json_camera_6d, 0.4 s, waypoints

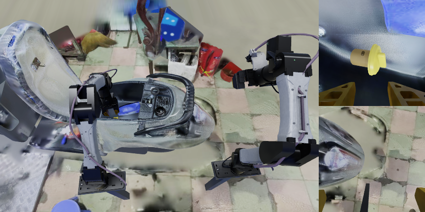R 360 -99 753, -3 7 100, 99 -12 4, 94. L -269 42 1070, 9 73 68, 97 -23 11, 34. Camera 1563, -2 -51 -86
{"right": {"position": [0.360, -0.099, 0.753], "rotation": [-0.125, -0.990, 0.063, 0.992, -0.122, 0.043], "gripper": 0.094}, "left": {"position": [-0.269, 0.042, 1.070], "rotation": [-0.231, -0.651, 0.723, 0.968, -0.225, 0.107], "gripper": 0.034}}

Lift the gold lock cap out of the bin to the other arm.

{"right": {"position": [0.360, -0.099, 0.753], "rotation": [-0.125, -0.990, 0.062, 0.992, -0.122, 0.043], "gripper": 0.094}, "left": {"position": [-0.264, 0.071, 1.098], "rotation": [-0.231, -0.652, 0.722, 0.968, -0.226, 0.106], "gripper": 0.034}}
